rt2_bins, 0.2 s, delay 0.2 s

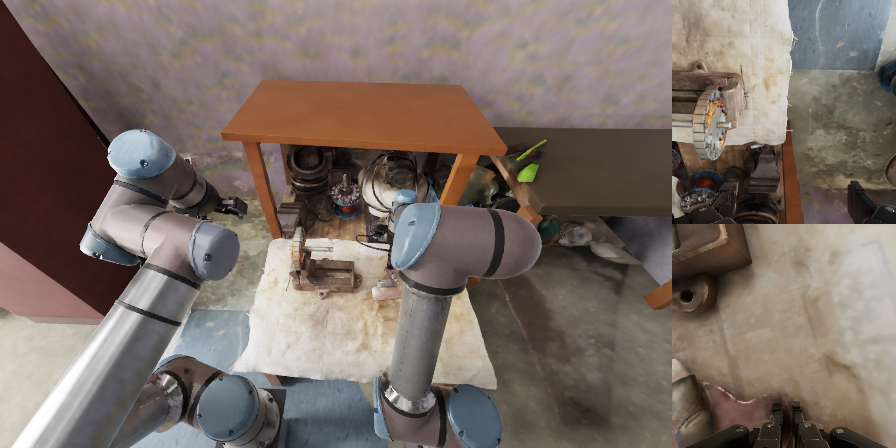R 525 -169 15, -22 6 -97, 93 -29 -22, 10. L 372 330 422, 49 2 -87, -3 100 1, 88. Camera -114 20 895, 70 3 -71, 4 -100 -1

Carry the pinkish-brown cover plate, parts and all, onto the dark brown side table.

0 125 131 128 128 127 133 227 128 128 128 128 128 128 0
